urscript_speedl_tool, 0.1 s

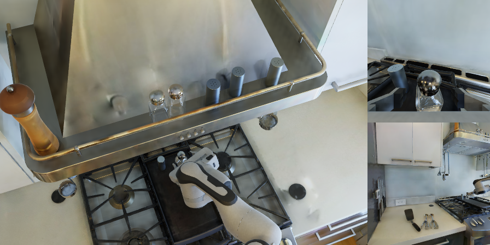R -14 1432 715, -56 48 68, 77 1 63, 70. Camera 1566, -1 85 53, 100 1 0

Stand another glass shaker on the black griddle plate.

speedl(in_tool([0.128, -0.053, -0.208, -0.15, -0.01, 0.07]), a=5)
rq_move(28)
